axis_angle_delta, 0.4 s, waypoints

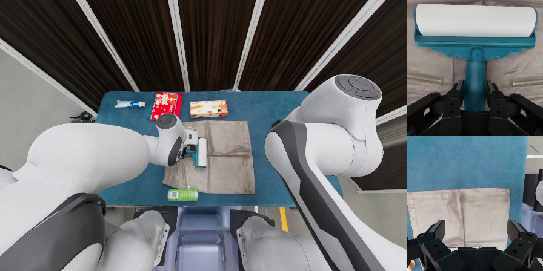R 322 -245 304, -3 1 -100, -100 0 3, 85. L 367 114 61, -3 -6 -100, -100 -5 3, 29. Camera 151 -4 837, 37 3 -93, 5 -100 -1

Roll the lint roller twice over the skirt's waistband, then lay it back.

left position: 0.0 7.8 -0.2; rotation: -0.40 -0.83 -0.38 2.3; gripper: 0.0
